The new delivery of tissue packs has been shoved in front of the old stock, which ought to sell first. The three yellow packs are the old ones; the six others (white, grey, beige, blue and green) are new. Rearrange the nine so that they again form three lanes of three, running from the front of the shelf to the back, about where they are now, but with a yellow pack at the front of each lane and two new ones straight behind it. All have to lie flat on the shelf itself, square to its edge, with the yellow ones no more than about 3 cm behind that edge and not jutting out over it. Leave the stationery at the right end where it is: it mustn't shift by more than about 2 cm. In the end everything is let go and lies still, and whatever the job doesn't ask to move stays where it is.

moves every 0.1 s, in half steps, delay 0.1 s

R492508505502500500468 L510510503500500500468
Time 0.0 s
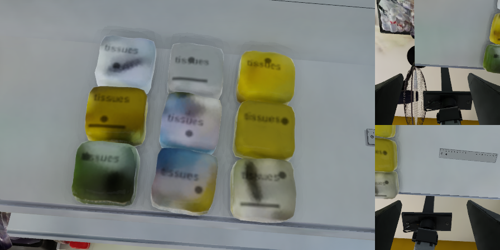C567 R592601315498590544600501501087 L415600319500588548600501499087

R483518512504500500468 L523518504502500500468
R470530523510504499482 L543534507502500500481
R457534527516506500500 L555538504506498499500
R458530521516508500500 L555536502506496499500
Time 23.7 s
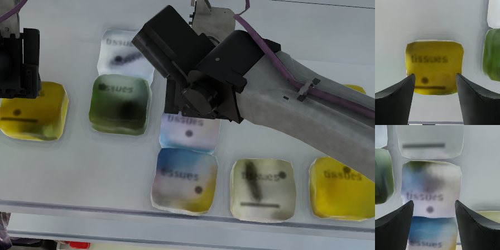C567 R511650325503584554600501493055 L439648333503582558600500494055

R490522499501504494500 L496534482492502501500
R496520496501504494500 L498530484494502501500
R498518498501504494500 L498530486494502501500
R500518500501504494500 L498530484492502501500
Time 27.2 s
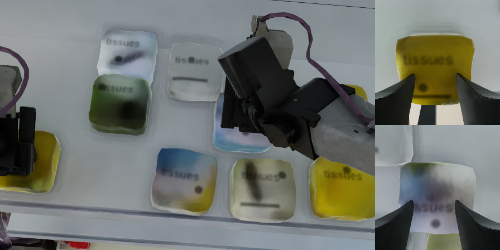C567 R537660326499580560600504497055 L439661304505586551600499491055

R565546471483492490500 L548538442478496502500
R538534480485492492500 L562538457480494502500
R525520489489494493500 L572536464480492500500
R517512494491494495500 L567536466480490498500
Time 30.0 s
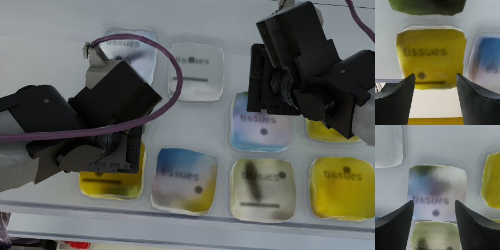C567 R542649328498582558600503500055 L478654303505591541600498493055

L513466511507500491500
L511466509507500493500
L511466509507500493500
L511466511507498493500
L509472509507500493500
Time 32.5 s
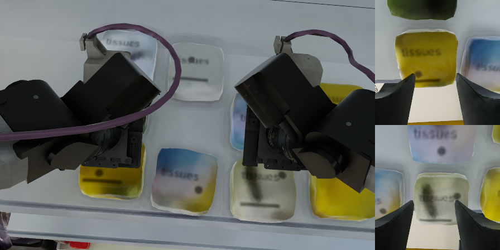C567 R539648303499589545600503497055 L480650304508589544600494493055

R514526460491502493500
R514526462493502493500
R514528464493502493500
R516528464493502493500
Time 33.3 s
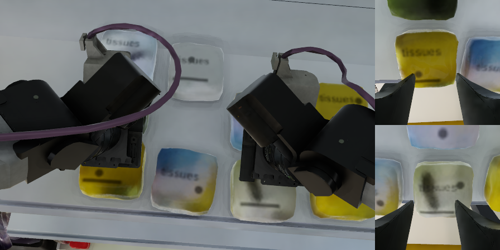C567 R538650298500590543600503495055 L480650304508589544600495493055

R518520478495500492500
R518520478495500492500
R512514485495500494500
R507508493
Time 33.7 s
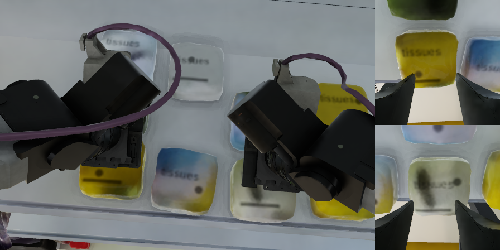C567 R540652296502591541600500495055 L480650304508589544600495493055

R504504498
R504502498
hold
hold
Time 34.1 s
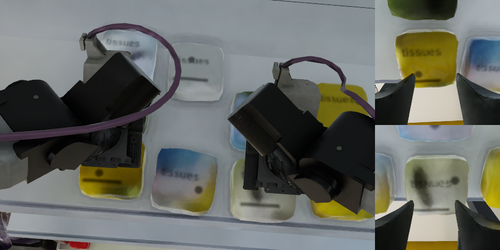C567 R540652295502591541600500495055 L480650304508589544600495493055

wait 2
R502520498
R502540498
R506556497500498500500
R508562499
R516556500
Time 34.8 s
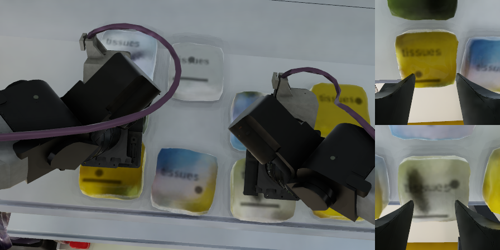C567 R542660294502591541600500495055 L480650304508589544600495493055

R522548502
R521540508
R522536514493498495500
R520538534491500491500
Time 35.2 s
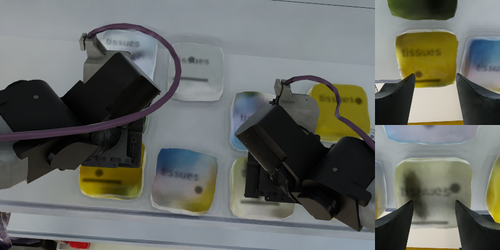C567 R542662296499589545600504496055 L480650304508589544600495493055

R518540552489500491500
R516536571489500491500
R513538577489500491500
R510538567489500493500
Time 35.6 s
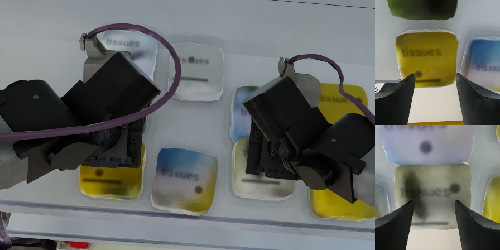C567 R543662306500589546600503493055 L480650304508589544600495493055

R508538568489498493500
R508540572487498495500
R506540570487498495500
R506540568488496497500
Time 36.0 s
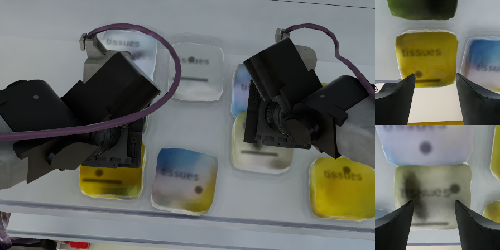C567 R543662319503589546600501491055 L480650304508589544600495493055

R504540568488496497500
R502538556488496497500
R503538542488496497500
R496526523488496499500
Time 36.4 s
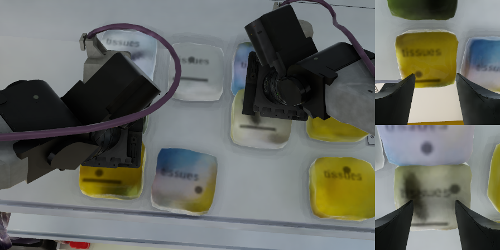C567 R543661330503589546600501491055 L480650304508589544600495493055

R491512513490496501500
R488488515496496504500
R484464518503496508500
R484438518503496508500
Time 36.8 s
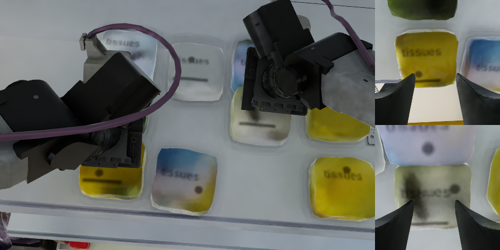C567 R543661330504590543600499492055 L480650304508589544600495493055

R484412520505496508500
R483420526509498509500
R481442528511498511500
R486466520507498509500
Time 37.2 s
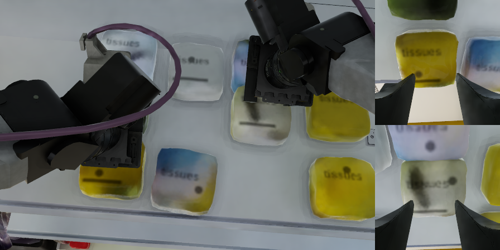C567 R543653331504590542600499492055 L480650304508589544600495493055

R490478515505498508500
R488478517505498508500
R488478515505498508500
R489482513505498506500
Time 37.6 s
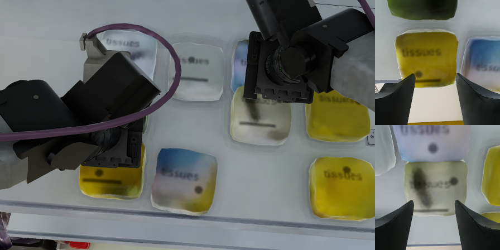C567 R542651332502590544600501492055 L480650304508589544600495493055

R495490509
R499494506
R500496504
hold
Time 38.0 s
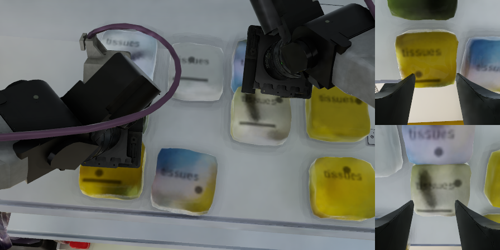C567 R541650333501590545600503493055 L480650304508589544600495493055

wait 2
R513494490 L508498497
R524488477 L514496496
R541484457498498498500 L530496495498500502500
R557494433494498497500 L538496494
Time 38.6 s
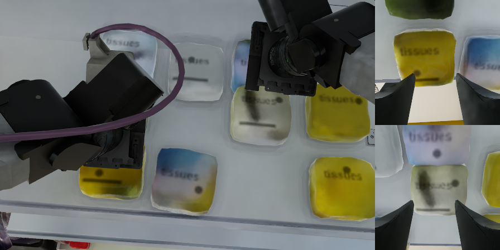C567 R543646332499588547600504493055 L481649304508590544599496491055

R564504424491496495500 L542496493
R564514422489496495500 L547498493500496500500
R564518422489496495500 L553500492
R564522420489496495500 L557502492498494502500
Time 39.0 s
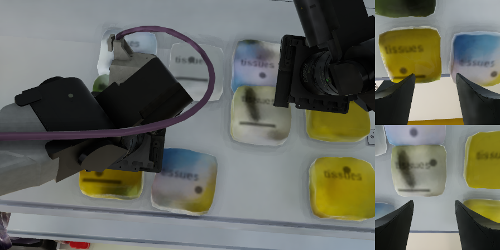C567 R553643322500588547600504493055 L490648302508590543599497488055

R545524439489496495500 L538504494498494502500
R544528441489494495500 L540508498500494500500
R549538434489494495500 L542510495500494502500
R562542421487494495500 L553514492
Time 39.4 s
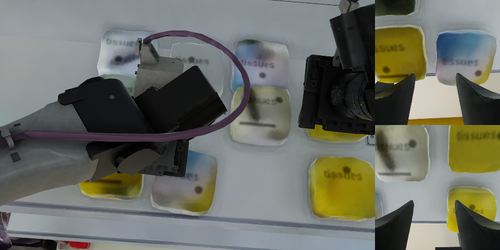C567 R560643315500589546600503494055 L496648301507590542599498488055

R543534439489496495500 L538512494
R536536446489494495500 L530512495500494500500
R534544448487494495500 L524512497500494500500
R538546443487496495500 L526514497
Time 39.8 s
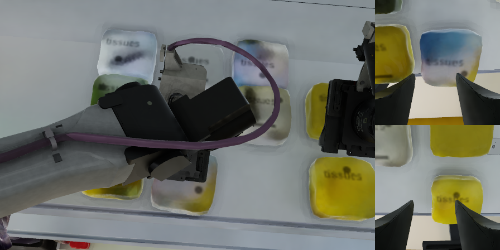C567 R568645307501589546600502494055 L502650300506591542599499488055

R531540450488496497500 L522514496
R525538455488494497500 L518512496
R520536462488494497500 L514510498
R516536464488496497500 L510510499500496502500
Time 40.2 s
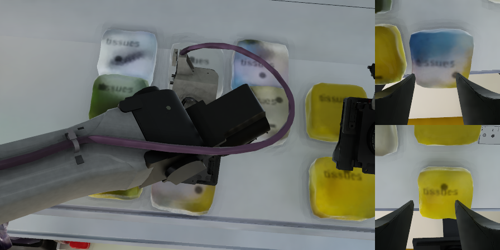C567 R573647301501589546600501495055 L506651299506591542599499488055

R512536466488496499500 L508510499
R512536466488496499500 L508508499
R510536467488496499500 L508508499
R510536467488498499500 L508508499
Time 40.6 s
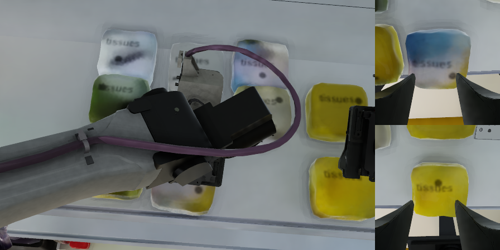C567 R575648299501589545600501496055 L508652299505591542599500487055

R509536469488498499500 L506510497
R505532473488498499500 L504508498
R502530478488498499500 L502508500
R502530478488498499500 L502506500
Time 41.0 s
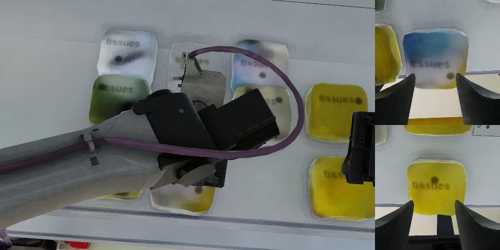C567 R576649298501589545600501496055 L508652299505591542599500487055

R502530478488498499500 L502506500
R502530478488500499500 L502506500
R500522484492500499500 L500506500
R499512492
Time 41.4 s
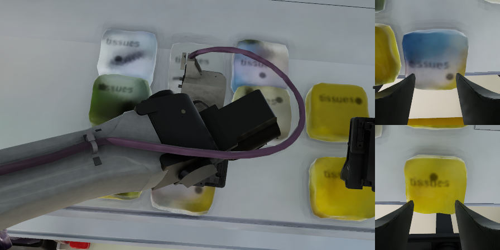C567 R577652296501591542600501497055 L508653299505591542599500489055

R500506496
R500504498
hold
hold
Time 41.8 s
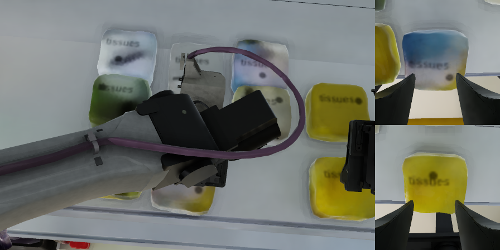C567 R577652295501591541600501497055 L508653299504591542599500489055

hold
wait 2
L500520500
L500540500498498500500
L494562497
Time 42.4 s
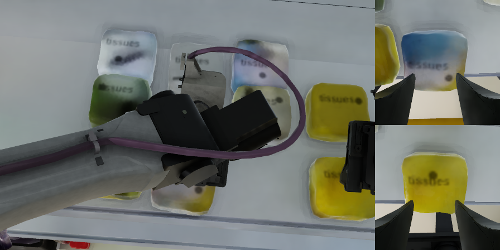C567 R577652295501591541600501497055 L510654300506590543599498489055

L479578492497498506500
L471574491495498509500
L469562493497500506500
L472548501497500506500
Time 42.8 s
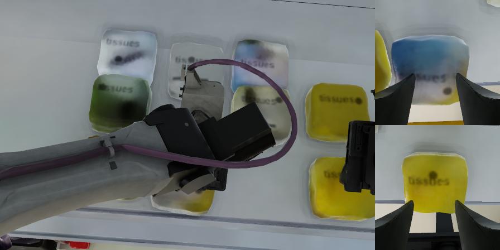C567 R577652295501591541600501496055 L510661300507590543599498490055

L473544507495500509500
L475542531493498509500
L478544555493496509500
R500516502 L481544579493494509500
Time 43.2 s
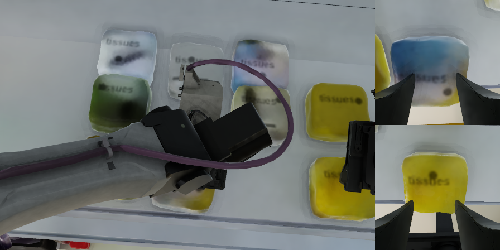C567 R577652295501591541600501496055 L510661303508589545599496491055

R500530504 L482548587491492511500
R501534506 L480550573489494511500
R500536498 L480552569489498511500
R501540490 L480552569487500512500
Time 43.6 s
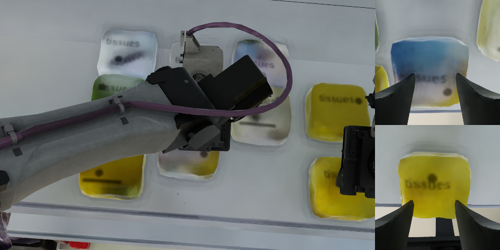C567 R577658295501592540600500496055 L512661318506588547600496496055

R503536488 L479552563487502512500
R502532480 L481552563487502512500
R504540463 L483550560485504510500
R496536462 L482550550485504510500
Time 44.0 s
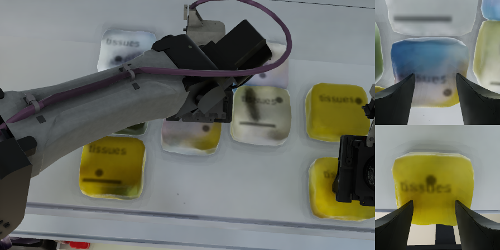C567 R577662294501589545600501496055 L513661330504588547600497497055

R488532461490502499500 L480548536487504508500
R462532464486502500500 L486534516489504507500
R439530463486502502500 L491520505489504505500
R418530467485504506500 L494500503492502503500
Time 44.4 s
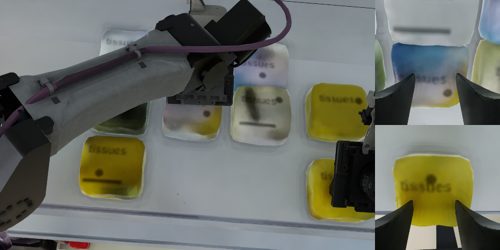C567 R574662293503587549600498497055 L513661334504589546600498496055

R410530472483506506500 L496484504494502499500
R420532473483508508500 L498476504
R418534473481510508500 L501458508
R413532476481508508500 L503444508497502494500
